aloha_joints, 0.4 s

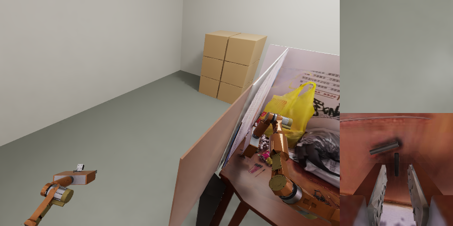R joints 150 -92 -34 -52 -25 93 95, 732 -420 33, 8 12 -99, -87 49 -1, 13. L joints 73 99 -93 -83 9 46 -17, 651 451 -25, 73 -1 -68, 0 -100 2, 84. Base. Camera 116 -1 753, 82 0 -58, 0 -100 0
[1.267, 1.721, -1.631, -1.454, 0.162, 0.804, -0.299, 1.00, 2.616, -1.613, -0.594, -0.914, -0.429, 1.620, 1.652, 0.16, 0.000, 0.000, 0.000]

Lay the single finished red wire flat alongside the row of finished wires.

[1.267, 1.721, -1.631, -1.455, 0.162, 0.804, -0.299, 1.00, 2.528, -1.616, -0.684, -1.124, -0.365, 1.796, 1.318, 0.14, 0.000, 0.000, -0.001]
